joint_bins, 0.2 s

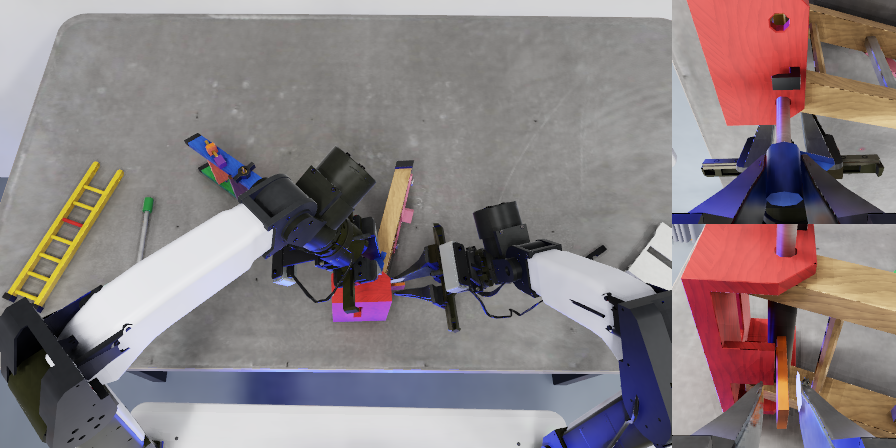R joints 16 98 44 -14 -58 -68, 258 -81 61, -6 86 -50, 100 8 1, 17. L joints -46 101 88 -53 19 -141, 254 -36 168, 1 -50 -86, 100 2 0, 17. Camera 13 15 839, 41 1 -91, 2 -100 0

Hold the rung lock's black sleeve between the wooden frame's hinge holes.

128 128 128 127 130 129 48 128 128 123 133 128 128 0
